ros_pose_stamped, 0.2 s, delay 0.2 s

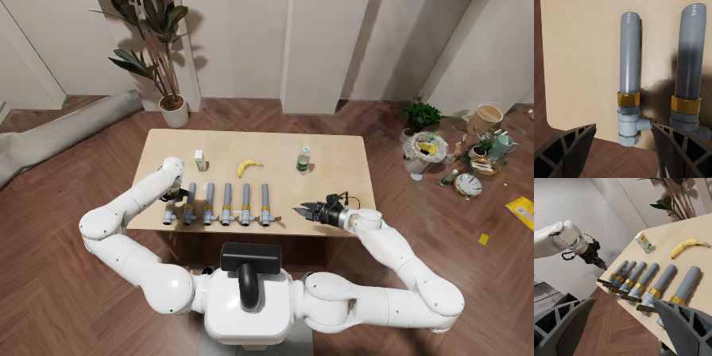R 362 -155 260, 36 89 -28, 64 -45 -62, 60. L 432 404 119, 4 29 -95, 7 -95 -29, 55. Camera -153 -35 1273, 54 1 -84, 6 -100 2
right_pose: {position: {x: 0.3615, y: -0.1553, z: 0.2600}, orientation: {x: -0.777, y: -0.191, z: -0.351, w: 0.487}}
right_gripper: {position: 0.0598}
left_pose: {position: {x: 0.4321, y: 0.4042, z: 0.1188}, orientation: {x: -0.988, y: -0.033, z: -0.028, w: 0.148}}
left_gripper: {position: 0.0551}

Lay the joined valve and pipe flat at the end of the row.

right_pose: {position: {x: 0.3607, y: -0.1567, z: 0.2616}, orientation: {x: -0.773, y: -0.199, z: -0.357, w: 0.484}}
right_gripper: {position: 0.0601}
left_pose: {position: {x: 0.4305, y: 0.3982, z: 0.1275}, orientation: {x: -0.988, y: -0.029, z: -0.023, w: 0.147}}
left_gripper: {position: 0.0557}
